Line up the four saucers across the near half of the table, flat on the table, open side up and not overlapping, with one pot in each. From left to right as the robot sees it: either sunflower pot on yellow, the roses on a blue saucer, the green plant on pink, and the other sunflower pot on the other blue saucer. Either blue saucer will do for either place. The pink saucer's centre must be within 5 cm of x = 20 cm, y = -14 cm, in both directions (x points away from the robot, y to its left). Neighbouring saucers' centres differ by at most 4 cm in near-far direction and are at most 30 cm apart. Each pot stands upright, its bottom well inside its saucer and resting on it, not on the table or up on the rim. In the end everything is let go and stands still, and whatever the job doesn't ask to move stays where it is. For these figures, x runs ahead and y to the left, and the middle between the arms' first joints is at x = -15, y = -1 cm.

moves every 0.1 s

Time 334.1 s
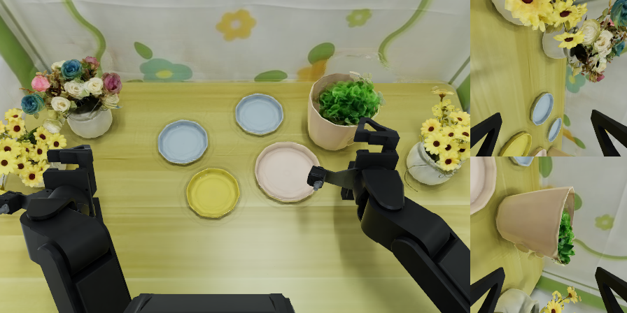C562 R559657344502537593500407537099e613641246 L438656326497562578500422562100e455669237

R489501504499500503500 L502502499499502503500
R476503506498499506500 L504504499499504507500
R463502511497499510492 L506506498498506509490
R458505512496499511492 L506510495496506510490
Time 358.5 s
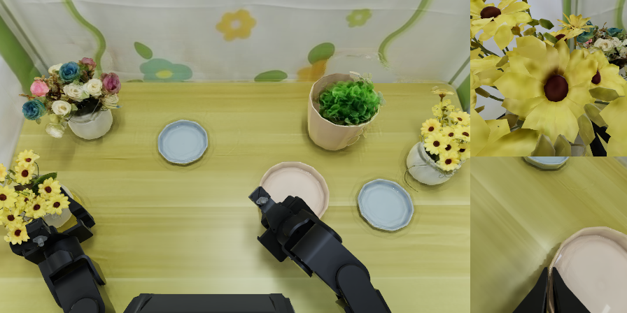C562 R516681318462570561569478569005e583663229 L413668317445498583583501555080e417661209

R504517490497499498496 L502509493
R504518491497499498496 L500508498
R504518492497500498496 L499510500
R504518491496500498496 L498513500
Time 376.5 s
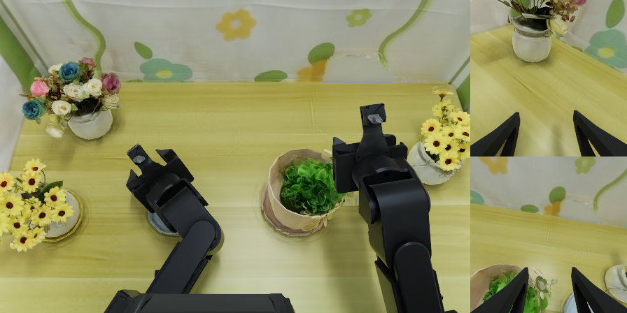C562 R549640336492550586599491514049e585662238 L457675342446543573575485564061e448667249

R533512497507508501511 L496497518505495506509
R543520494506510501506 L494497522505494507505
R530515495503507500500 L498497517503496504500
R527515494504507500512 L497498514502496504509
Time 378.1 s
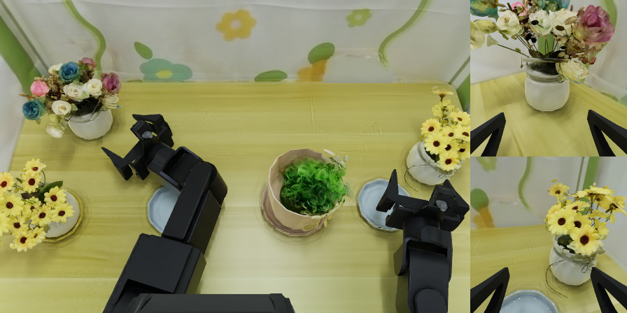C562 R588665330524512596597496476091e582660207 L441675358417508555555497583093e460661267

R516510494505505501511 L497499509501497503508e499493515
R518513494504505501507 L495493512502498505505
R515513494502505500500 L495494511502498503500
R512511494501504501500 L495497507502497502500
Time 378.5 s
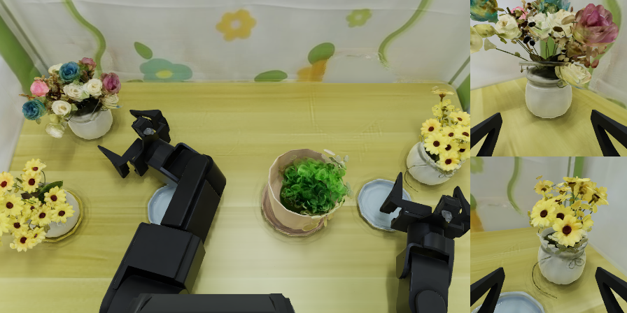C562 R593669329529506596596498471100e581660207 L438674360415502552552500585099e460659271

R509507495502503501500 L498499506
R510505495502503501500 L501498507501499500500e499495510
R509505495502503501500 L501495507e498495510
R508505495502503500500 L499492509502500503500
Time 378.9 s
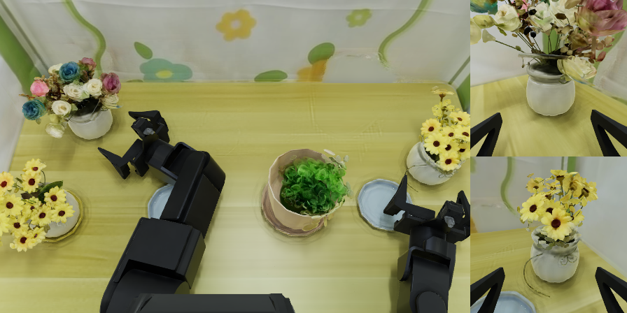C562 R596671328531503595595498469100e580661206 L438676361413502550550500587099e460658273

R509505496502503501500 L498492508502500503500
R506504496 L499495507
R504501497 L499495505
R502498498 L499494505
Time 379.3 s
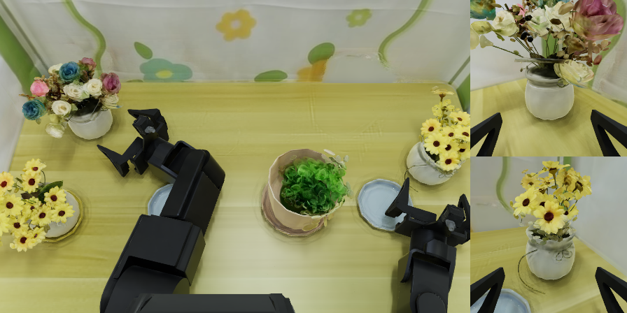C562 R597672328533503594594499467100e579661206 L438676361413500550550501587099e460658274

R502498498 L499494505
R502498498 L499494505
R501498499 L499495503
R500498499 L500498501
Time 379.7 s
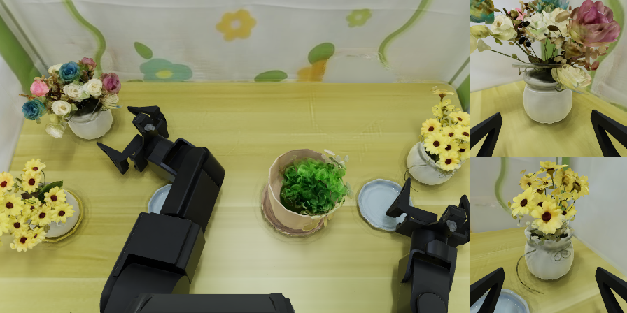C562 R598672327534503594594500466100e579661206 L438674362413500550550500587099e460657275

R500498499 L500498501
hold
hold
hold
hold
R500498500
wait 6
R502500507 L494500504
R504501514 L489501507
R509502526 L477502513
R513502537 L466507515
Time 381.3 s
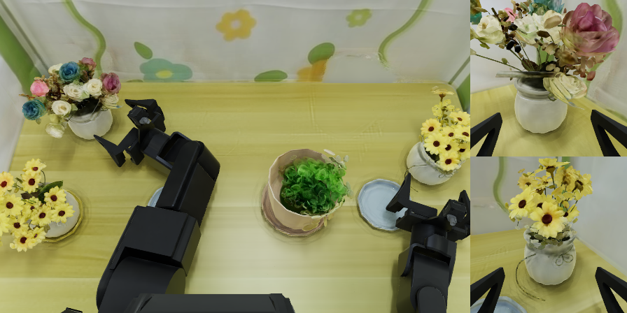C562 R598672332534502594594501466100e579662210 L434674367414500551551498586099e458656277

R513502537 L464508512498497502500
R514503532 L469507510498498502500
R513505525 L478508508
R511505523 L480507506
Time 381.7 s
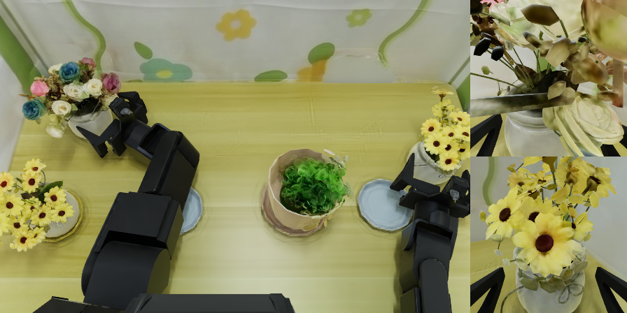C562 R603673342535502594594502465100e581663220 L425674372414498551551499586099e453653282

R507502516 L485506502e487495507
R505501509 L491504499e490497504
R503501505499499498460 L496499500500500503460
R503501505498499498460 L499501499500500501460
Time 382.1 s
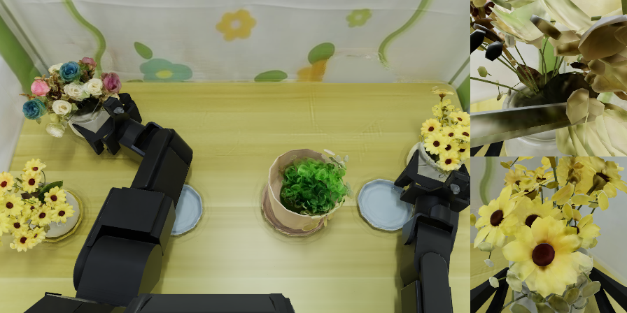C562 R603673344535502594594501465083e582663222 L422675372413498549549499587084e450652284

R503501505498499498460 L499503499499500500460
R503501504499500498466 L500502499499500500463
R503501503500500499466 L499503498499500500463
R501502503499500499466 L499503499499500500463
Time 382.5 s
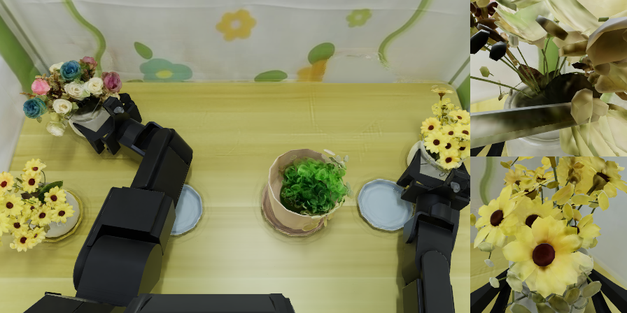C562 R604673345534502594594500466079e583663223 L422675373413498549549499587082e450652284

R501496502 L499496499
R500490501 L499490499
R500479499 L500480499
R499468499 L500470498
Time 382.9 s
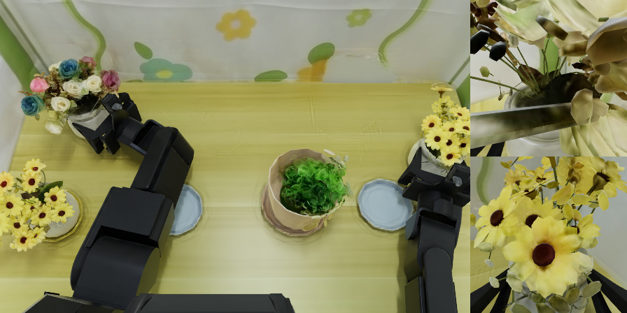C562 R604672345534507594594499466079e583663224 L422674371413504549549503587082e449652284

R499469499504499499490 L499473501504501502490
R499474499506499498490 L499479504506501502490
R500485498504500499490 L500489503503500501490
R499489498 L500492502
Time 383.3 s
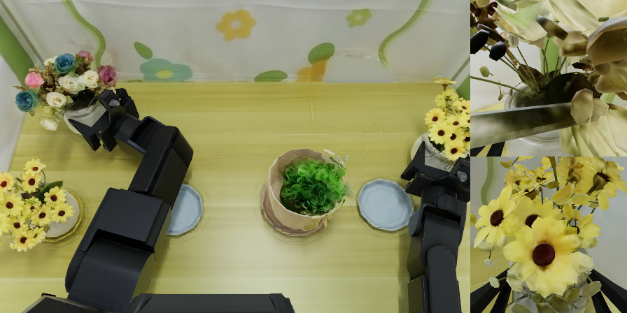C562 R604667346534505594594499466079e584662224 L422670371413501549549502587082e447653283

R499490498 L500492502
R499489498 L500491502
R499491498 L500492502
R500494498 L500494502
